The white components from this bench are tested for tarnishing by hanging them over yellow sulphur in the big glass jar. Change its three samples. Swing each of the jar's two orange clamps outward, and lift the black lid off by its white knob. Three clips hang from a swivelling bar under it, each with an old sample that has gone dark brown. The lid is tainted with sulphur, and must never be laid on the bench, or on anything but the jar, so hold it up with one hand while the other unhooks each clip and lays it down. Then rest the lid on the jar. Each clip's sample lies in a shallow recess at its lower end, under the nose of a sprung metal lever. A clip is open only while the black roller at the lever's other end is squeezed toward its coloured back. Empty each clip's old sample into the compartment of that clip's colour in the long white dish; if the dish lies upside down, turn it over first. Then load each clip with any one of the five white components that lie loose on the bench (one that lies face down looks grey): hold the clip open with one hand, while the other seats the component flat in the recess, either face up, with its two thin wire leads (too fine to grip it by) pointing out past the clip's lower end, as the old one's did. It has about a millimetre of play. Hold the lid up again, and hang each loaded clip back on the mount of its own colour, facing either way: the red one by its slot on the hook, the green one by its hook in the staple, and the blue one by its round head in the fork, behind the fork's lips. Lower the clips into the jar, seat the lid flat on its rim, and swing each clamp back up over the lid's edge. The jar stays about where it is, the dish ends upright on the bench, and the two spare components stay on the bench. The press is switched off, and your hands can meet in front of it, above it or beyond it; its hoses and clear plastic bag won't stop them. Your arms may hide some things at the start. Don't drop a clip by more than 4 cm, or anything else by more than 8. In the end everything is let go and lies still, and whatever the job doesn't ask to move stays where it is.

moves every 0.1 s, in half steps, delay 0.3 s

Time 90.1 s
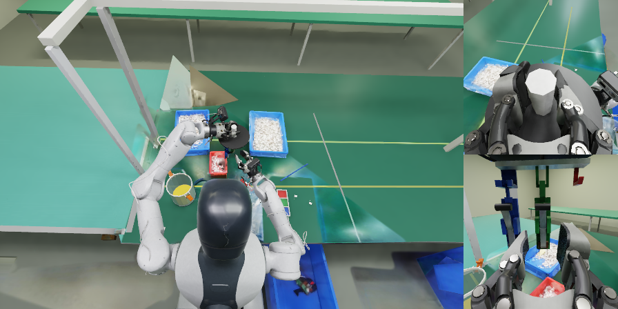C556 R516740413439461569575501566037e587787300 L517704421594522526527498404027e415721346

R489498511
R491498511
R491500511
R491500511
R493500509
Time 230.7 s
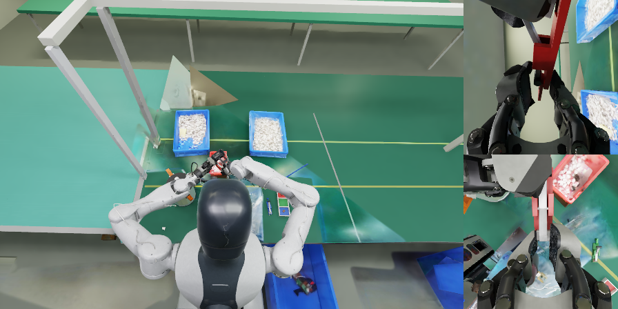C556 R495771401458582540571502570015e592728341 L486769415569498572498600504019e386745319

R502496500
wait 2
R502500500495500494490
R502502500489500491490
R496502500493500495490
R496502500
R498506500
R498506500
R498504500
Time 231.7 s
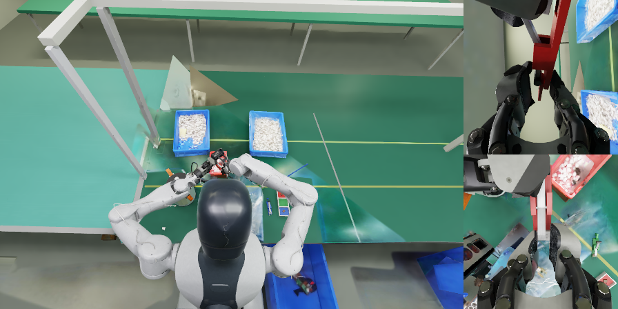C556 R496771401461585536572503570015e590727342 L486769415569498572498600504019e386745319

R498504500
R498504500
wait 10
R498500500500498498522
R498500500500498498522
R500500500500500500518
hold
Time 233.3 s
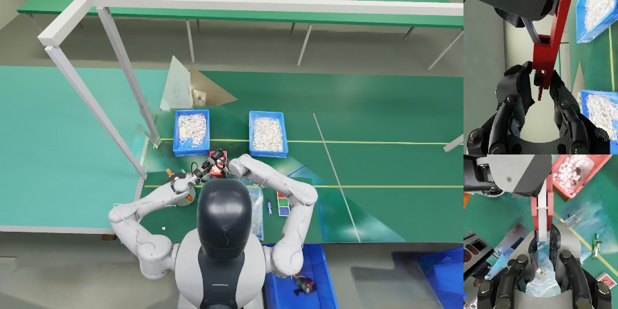C556 R496772401461585536571503570016e590727342 L486769415569498572498600504019e386745319

hold
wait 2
R495496507502500502500
R489494511504500504500
R489496511505500506500
R489498509505500506500
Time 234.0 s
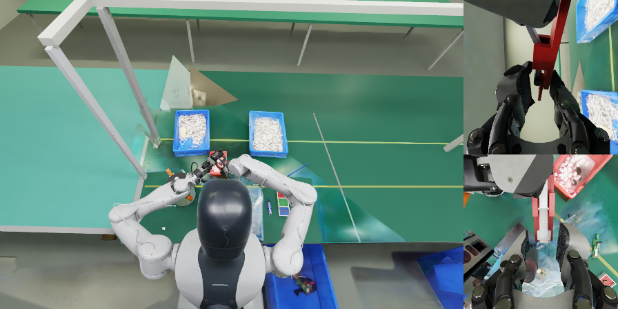C556 R495772401461585536571503570035e590727342 L486769415569498572498600504019e386745319

R489498509
R489498509504500504500
R487498507505500506500
R492500503
hold
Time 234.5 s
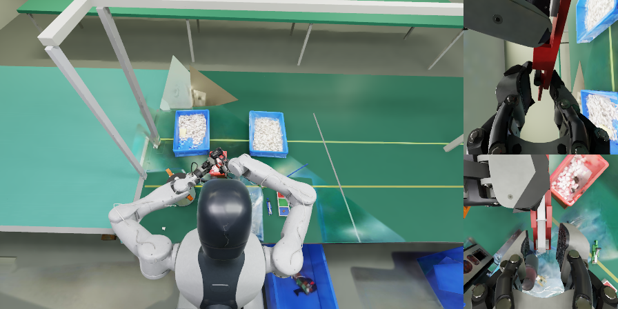C556 R493771404458582540571502570035e589728342 L486769415569498572498600504019e386745319

hold
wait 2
R494498503
R491498507
R489496509
R491494509
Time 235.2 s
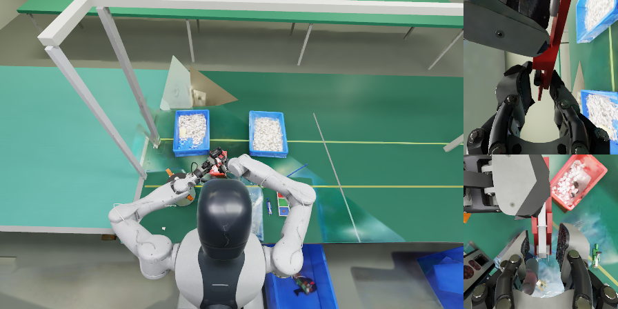C556 R492771405457580541571503570035e589729343 L486769415569498572498600504019e386745319

R491494509
R493494507
R496496502
hold
R500496500502498500484
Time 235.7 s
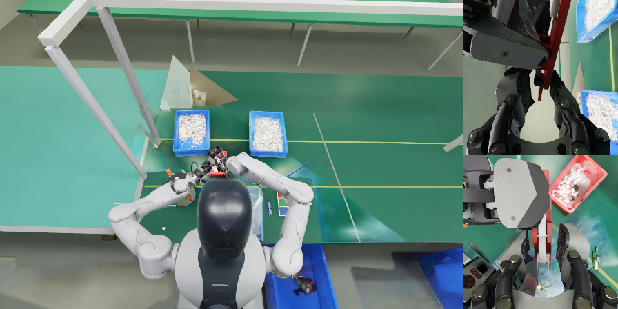C556 R490770407457580541571503570035e586728343 L486769415569498572498600504019e386745319

R500496500502498500484
R500498500500500500489
R500498500500500500495
R500498500500500500495
R500498500500500500495
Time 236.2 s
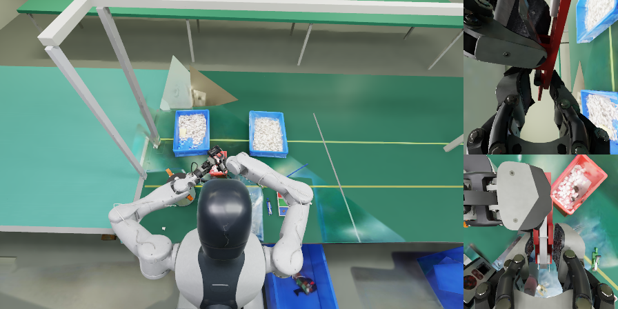C556 R489770408456580541571503571025e586728344 L486769415569498572498600504019e386745319

R500498500500500500476
hold
hold
hold
hold
hold
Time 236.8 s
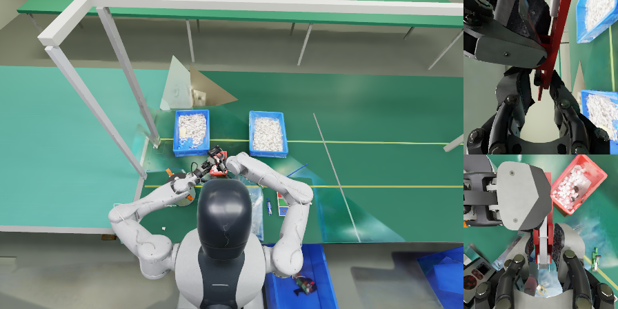C556 R489770408456580541571503571024e586728344 L486769415569498572498600505019e386745319

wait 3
L500496500500500500514
L500490498500500500511
L502488498500500500536
L500490500500500500528
L496494502498500502518
L496494502
L498494500
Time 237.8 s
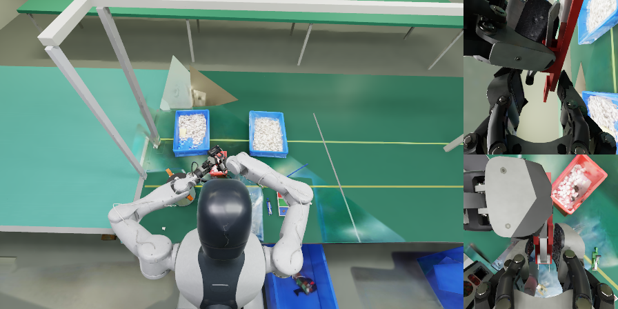C556 R489770407456580541571503570024e586728344 L487768414570498572499600505046e386745319

hold
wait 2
R522502520
R544506540
R559508553
R555530531498500498490
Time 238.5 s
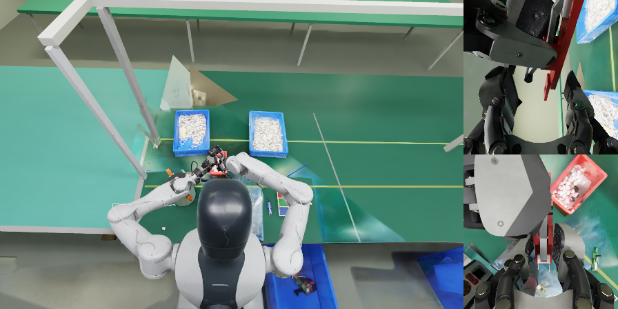C556 R490770408456580540570503571024e586728343 L486767415570499572498600504057e385744319

R549554510498494496490
R548568498495494494490
R548570496495494494490
R546570494495492494490e523538484
R545572492495492494490e521540482
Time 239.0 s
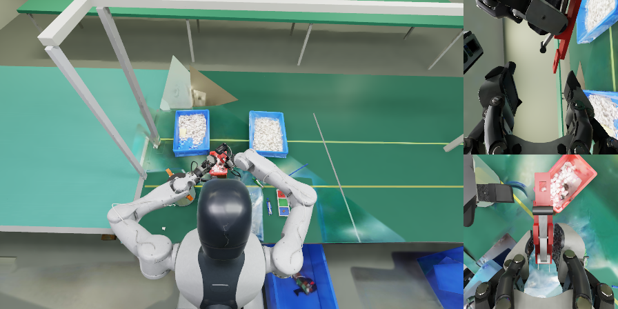C556 R500775415456581539568502574024e591730341 L486767415570499572498600504057e385744319

R530548493496498498490
R530546495496498498490
R536556495496494496490
R547574492495492494490
R534550495498496496490
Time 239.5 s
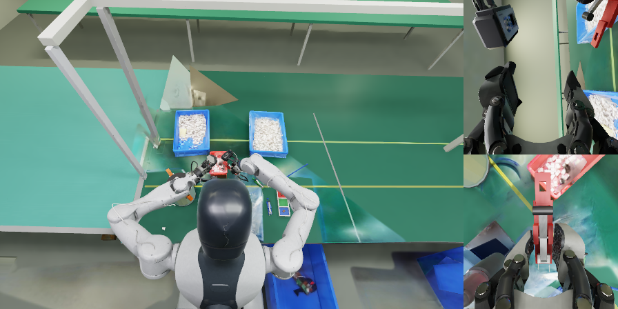C556 R509789413456583534563501578024e596737338 L486767415570499572498600504057e385744319

R534548493496498496490
R536556493496494496490
R547574492495492492490
R534550495497496494490
R532548493496496496490e505522490
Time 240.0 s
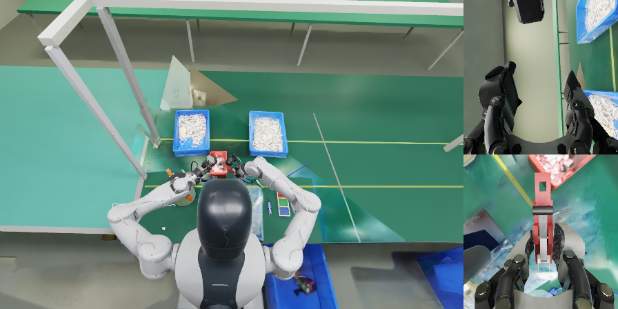C556 R516801412456585530558501582024e598740336 L486767415570499572498600504057e385744319

R536556493496494496490e505528488
R545572490496494496490
R530548493
R534548493496496496490
R536556493495494494490
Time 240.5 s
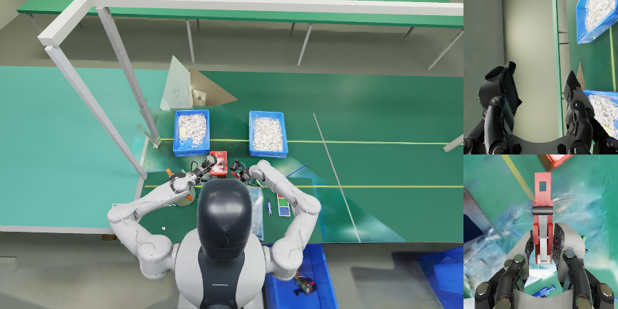C556 R524814410457587525552501585024e599745333 L486767415570499572498600504057e385744319

R545572490495494492490
R527548492498496496490
R525548492496496496490
R529558491496492496490
R537570489495494494490
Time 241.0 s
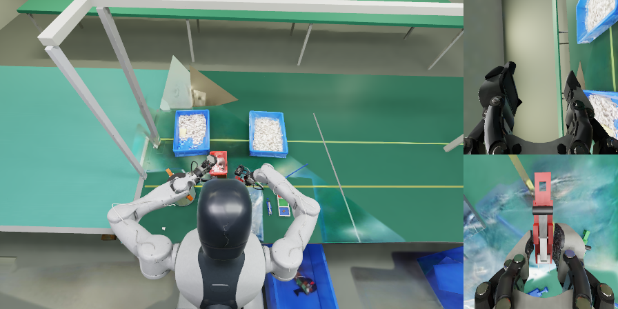C556 R532827409459589521548501588024e600748332 L486767415570499572498600504057e385744319

R525550490e493524493
R511542493e490524495
R502540496
R501542494
R503536494
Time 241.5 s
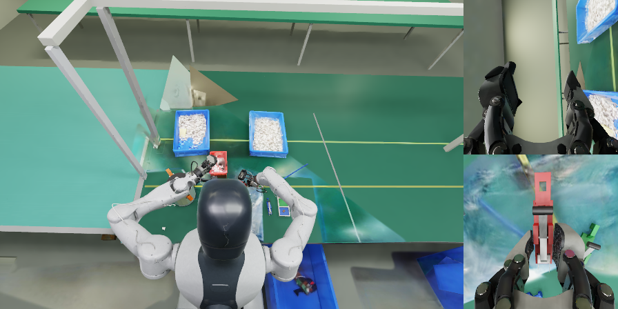C556 R538838408460590518544501590024e598752332 L486767415570499572498600504057e385744319

R504530496
R504524496498498500490
R502522496
R504516496
R501514494
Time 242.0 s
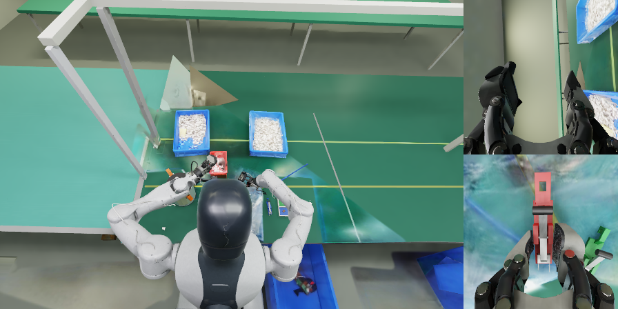C556 R538845408460590518544502590024e595755332 L486767415570499572498600504057e385744319

R502516496
R502520496
R502518496
R502510496
R502506496
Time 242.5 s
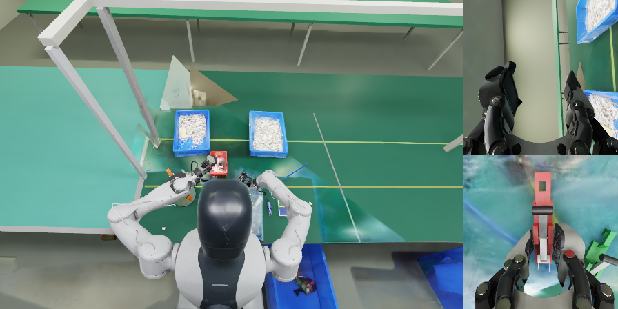C556 R539848408459590518543502590024e593756332 L486767415570499572498600504057e385744319

R502504496500500498514
R502504496500500498514
R502506496500500498512
R506506495
R506506495
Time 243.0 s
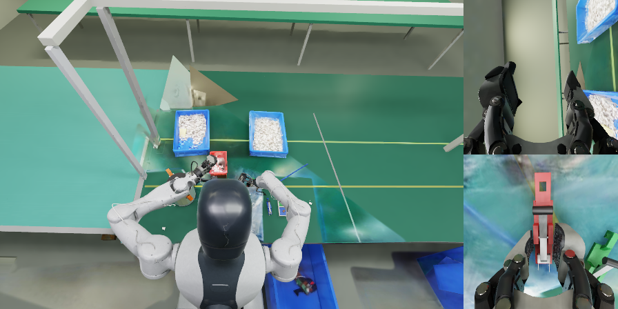C556 R538849408459590518543502590030e593757332 L486767415570499572498600504057e385744319

R506506495
R508506495
R506506495
R508506495
R506506495
R506506495
R506506495
R506506495
R506506495
R506504497
R504502500
hold
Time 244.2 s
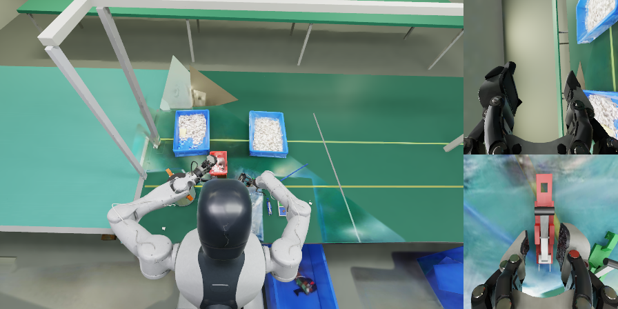C556 R538850408460590518543501590037e593757332 L486767415570499572498600504057e385744318

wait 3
L498500498e498498500
L492502495501504508500e492488495
L481504490501512516500e483474489
L466504483500516524500e472460482
L448508478497516532500e465450473
L433508470493518535500e463444463
L416508461489518535500e462440453
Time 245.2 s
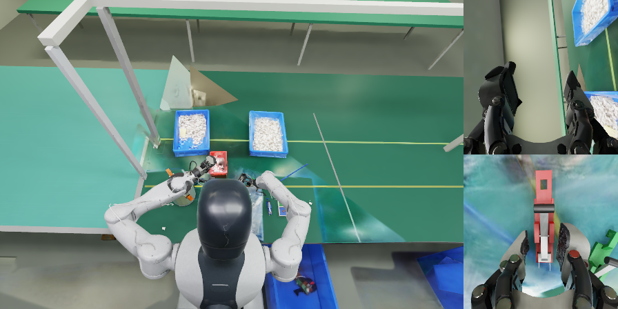C556 R539850408460590518543501590037e593757332 L484768413574504567490599504057e383741317

L401508452485516535500e461440443
L391504443481514534500e464444433
L386500432477512530500e467450425
L385494422474508524500e473458418
L390488415471504517500e479468416
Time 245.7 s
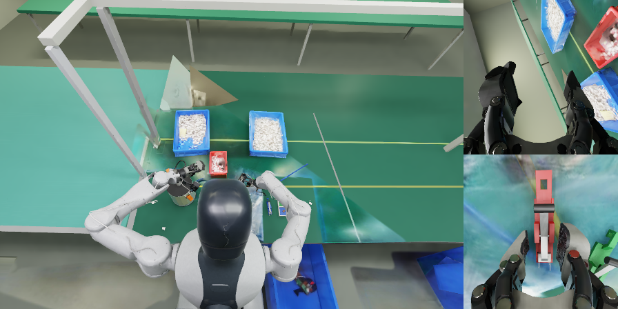C556 R539850408460590518543501590037e593757332 L464771402578535552461592498057e374727305

L404482410471502511500e485480415
L420478409472502504500e491490420
L436476413474500500500e496496426
L449476422478498496500e498502436
L464478435481500494500e501508448
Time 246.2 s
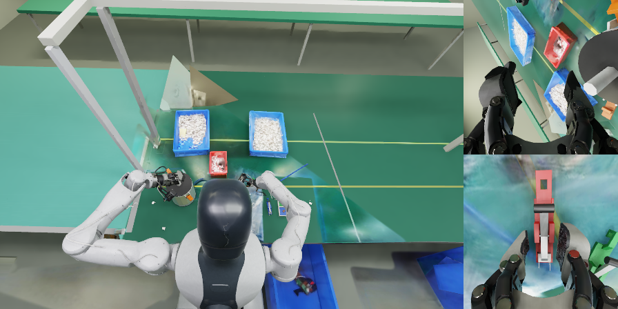C556 R539850408460590518543501590037e593757332 L438769379574559533446581478057e368719286

L478482452486500495500e501510464
L488488473494500497500e502506478
L495496490e501502490
hold
hold
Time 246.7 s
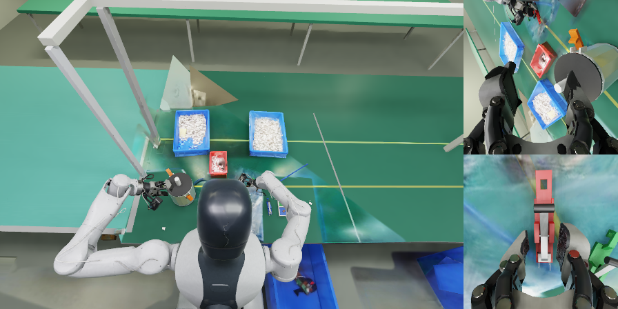C556 R539850408460590518543501590037e593757332 L428764362576561522448578464057e367719273

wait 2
L502516500496502502500e499500508
L506554499491506509500e499498530
L508606497484512520500e499494560
L509656485474520528500e502494588
L503692464469530537500e510498610
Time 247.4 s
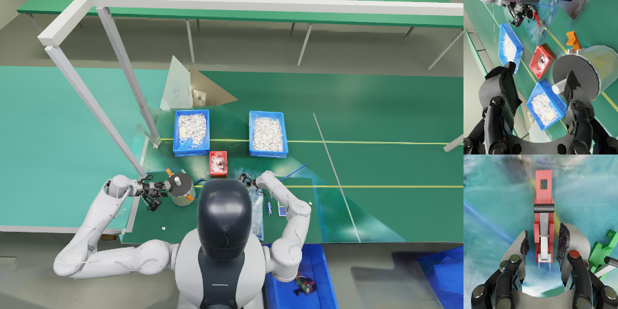C556 R539850408460590518543501590037e593757332 L428766362576562521447576463057e368719274

L489710441468538543500e521500623
L465708423468544549500e533502628
L438694411471550553500e545506625
L418666409474554552500e552512614
L404632418478552548500e557514599
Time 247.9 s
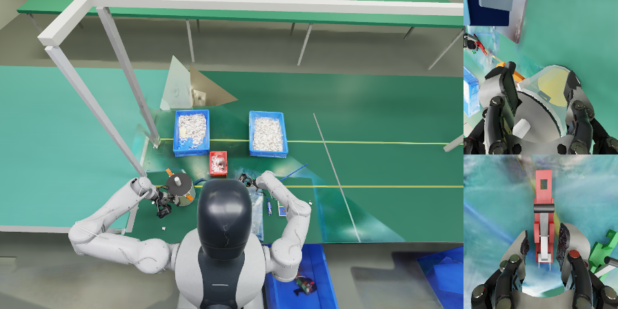C556 R539850408460590518543501590037e593757332 L427809354554584488419548467057e370719296

L404596438484548542500e553514582
L418564459487540531500e545512560
L448534478492524519500e529510536
L477514494497510508500e511504515
L492504501
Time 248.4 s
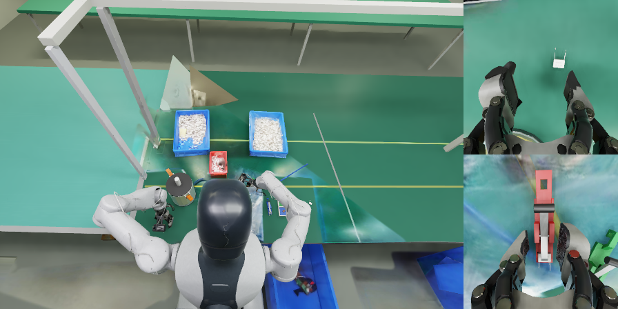C556 R539850408460590518543501590037e593757332 L406842335505591459400507503057e382721321

hold
hold
hold
L498506500500500500474
L500510498500500500474
L500512500502498500483
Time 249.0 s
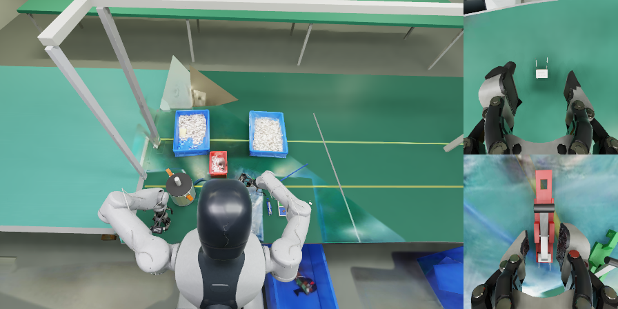C556 R539850408460590518543501590037e593757332 L402845334496590457401501510057e385722325

L502510502
L500510500
L500510500
L502510500
L502510502
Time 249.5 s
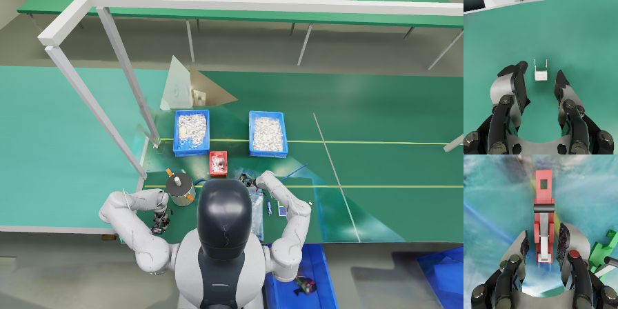C556 R539850408460590518543501590037e593757332 L402848333497590457400501510032e385724325

L502510502
L500508502
L502508500
L502510502
L502510502
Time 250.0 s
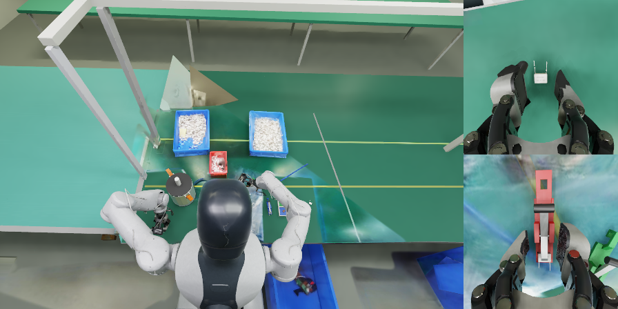C556 R539850408460590518543501590037e593757332 L402850333497590457400501510032e386725326

L500508502
L500504500
L502502502
L502502502500500500469
L502502502500500500469
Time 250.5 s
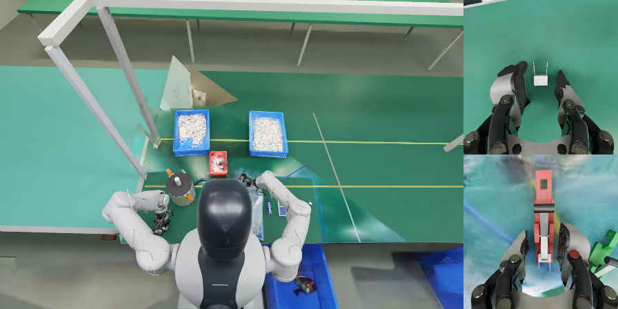C556 R539850408460590518543501590037e593757332 L402852333497590457400501510032e387727327

L500500502500500500482
L500500502500500500486
L500500502500500500486
L500500500500500500486
hold
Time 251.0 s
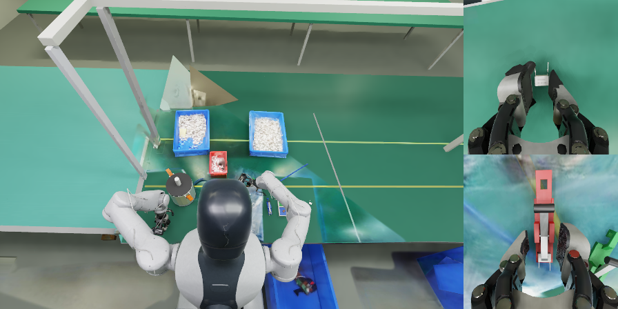C556 R539850408460590518543501590037e593757332 L402852333497590457400501510015e387726326

hold
hold
hold
L500478502e493484495
L498440502e480458482
L498430504e476450474
L501460506e486472483
L502488502
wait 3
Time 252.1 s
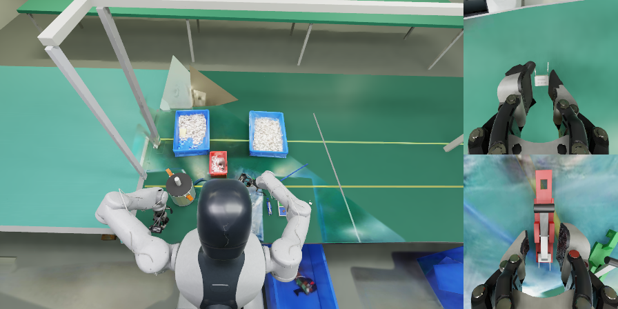C556 R539850408460590518543501590037e593757332 L402842334497590457401501510015e384720324

hold
L512494503500498498490e500498500
L549478514501492488490e500492498
L601452529500484474490e498486498
L644420542499480462490e498480496
L673390549500480452490e498476496
L685360550499484446490e497472494
L680334542497488442490e497472494
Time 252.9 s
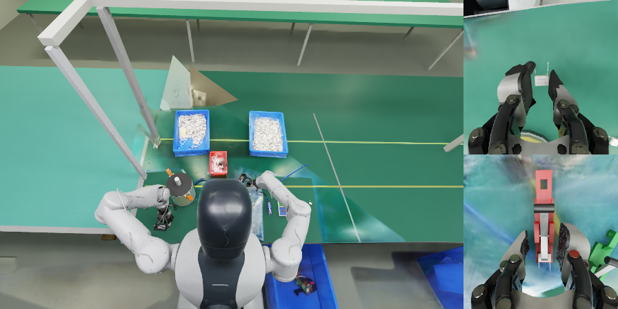C556 R539850408460590518543501590037e593757332 L416836336511589456401513501015e383718323

L667320531497492442490e497472492
L640322518497496446490e497474490
L611338506496500454490e497478492
L578370499497502466490e497484494
L546420498500502480490e498490496
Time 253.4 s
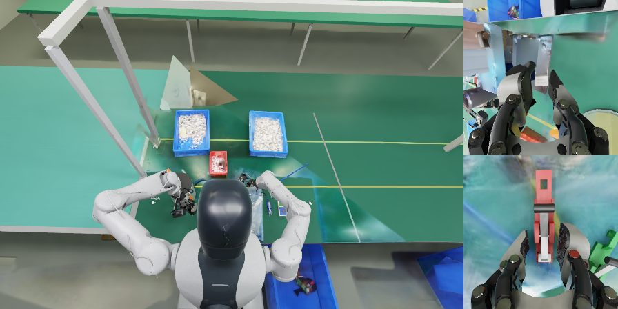C556 R539850408460590518543501590037e593757332 L459797345557570456419557487015e383712322

L518466498501502492490e498496496
L504492500
hold
hold
hold
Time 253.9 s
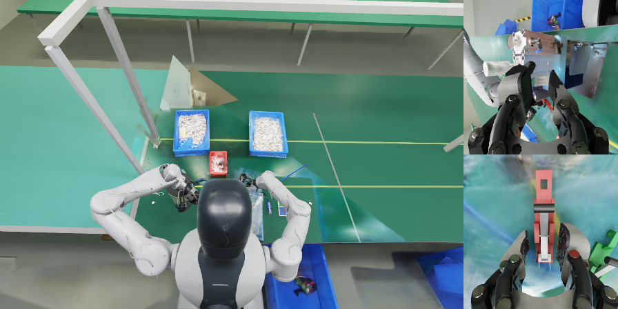C556 R539850408460590518543501590037e593757332 L474775345569556454433573487015e382709321

L504498502500498498490e500500500
L513492509500494496490e500500500
L526484518501490494490e502498502
L540476527503486492490e504496504
L551468534501482490490e507494507
L560460541501476488490e509492509
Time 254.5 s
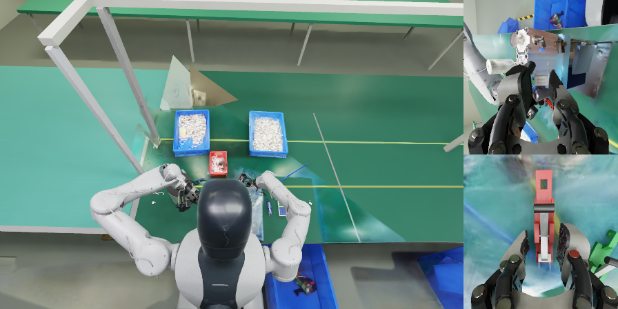C556 R539850408460590518543501590037e593757332 L475774346572554457435574485015e383709321

L564454549501472486490e509492509
L567448552499470486490e511490509
L567444556497468488490e511490511
L566442560495466488490e513488511
L562442561493462489490e513488513
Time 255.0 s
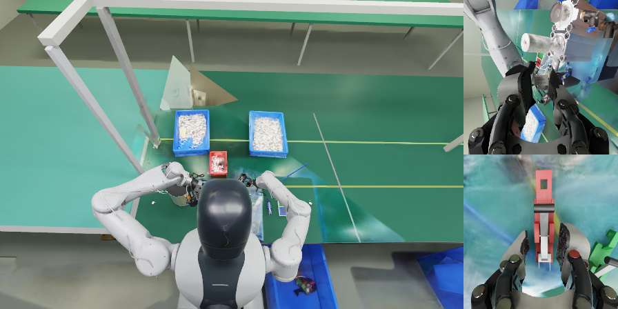C556 R539850408460590518543501590037e593757332 L490765357585546474448581472015e384708322

L555448559489462493490e515486511
L549454556486462495490e515486513
L545460552482462498490e517486513
L538470543478464502490e517486513
L531480533476466504490e517486513
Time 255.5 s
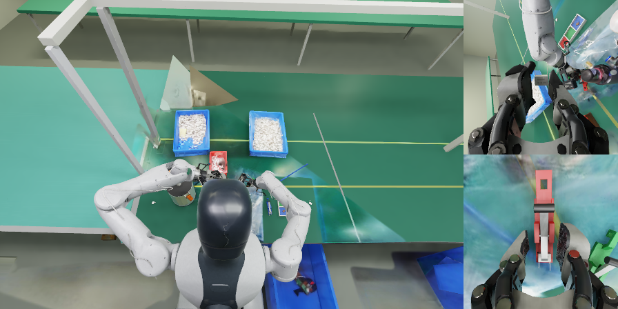C556 R539850408460590518543501590037e593757332 L505751373593537502469581451015e387705325

L524490522475468508490e517484513
L519502508471470513490e519484512
L516510495469474515490e519484512
L510518481468480519490e519486512
L505524467468484521490e519486510
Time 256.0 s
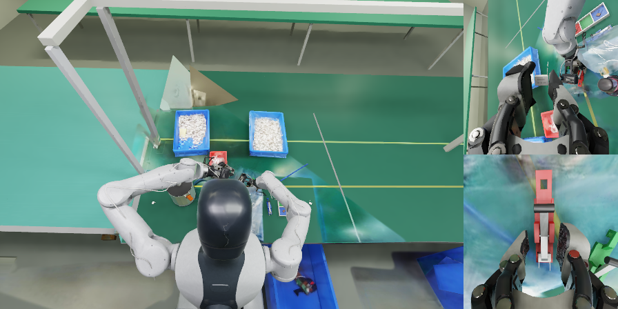C556 R539850408460590518543501590037e593757332 L512747383587544524486566426015e392702328

L502524456470486523490e519484508
L497526444470490525490e519486508
L494524436470494525490e519486508
L490522433472498525490e517488509
L486518431474502526490e517488507
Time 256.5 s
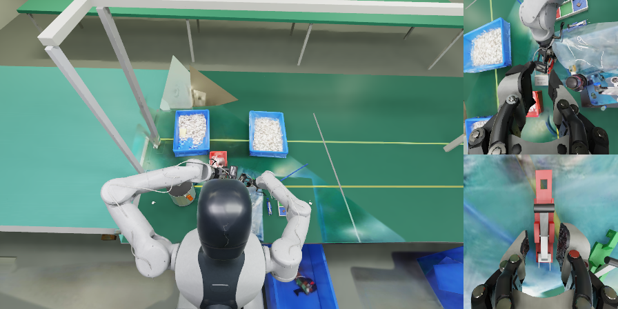C556 R539850408460590518543501590037e593757332 L513753377572566522492539408015e396698331

L486514431476504524490e517488507
L484510435480504522490e514490505
L483508441482504520490e512492505
L485506449485506517490e510492503
L488504459489506513490e508492503
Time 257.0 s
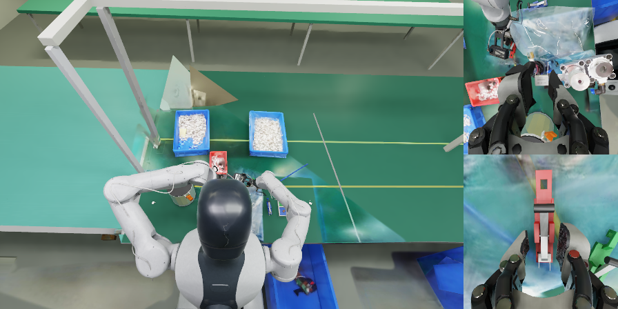C556 R539850408460590518543501590037e593757332 L509758360555584504487513402015e400696333

L489500469491504509490e506494501
L492500483495502507490e504496500
L497500492e502498502
hold
hold
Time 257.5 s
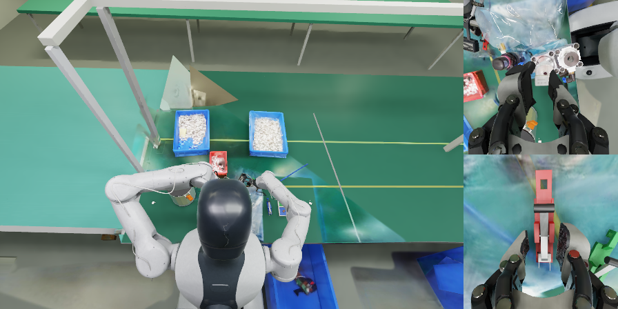C556 R539850408460590518543501590037e593757332 L506760350544589492484500401015e402694333

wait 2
L502504498
L502508498
L502510498
L502512498
L500512498
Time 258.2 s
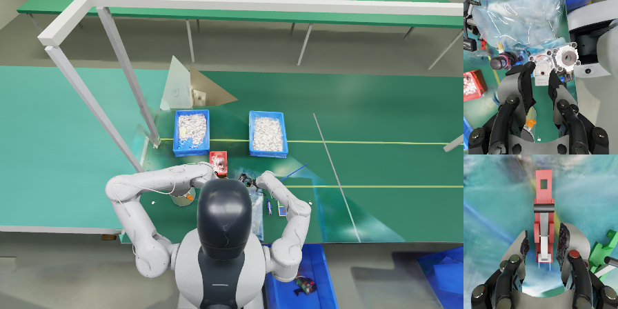C556 R539850408460590518543501590037e593757332 L506760349543590492483499401015e402694334

L500512498
L500512498
L500510498
L500510498
L500512500
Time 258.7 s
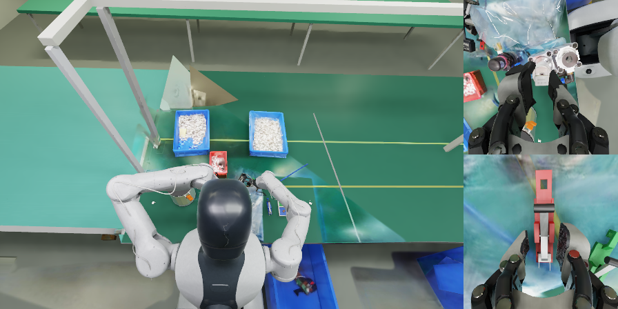C556 R539850408460590518543501590037e593757332 L506762349543590492483500401015e402695334

L500514500
L500510498
L500506498
hold
L500502500500500500514
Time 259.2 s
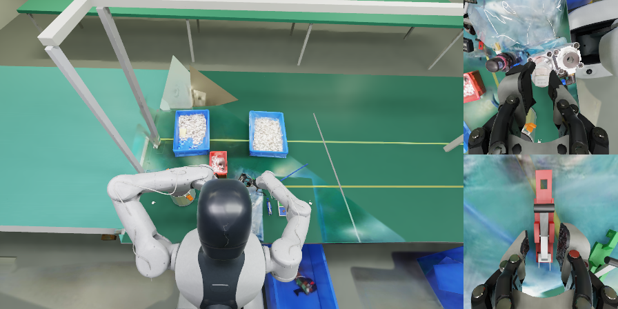C556 R539850408460590518543501590037e593757332 L506764348543590492483499401015e402696334

L500502500500500500514
L500502500500500500512
hold
hold
hold
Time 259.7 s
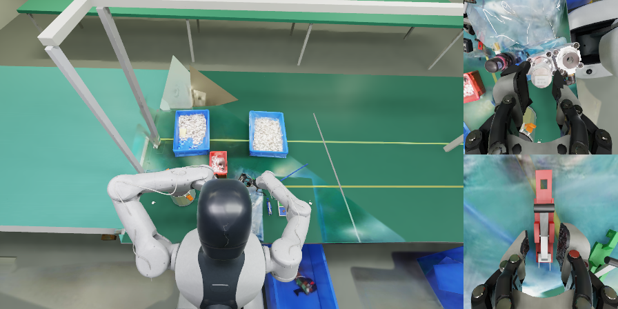C556 R539850408460590518543501590037e593757332 L506764348543590492483500401026e402696335

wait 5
L500484500e500494498
L500456502e499484492
L500444504e497480490
L503464506e497486492
L500488504
L498496504
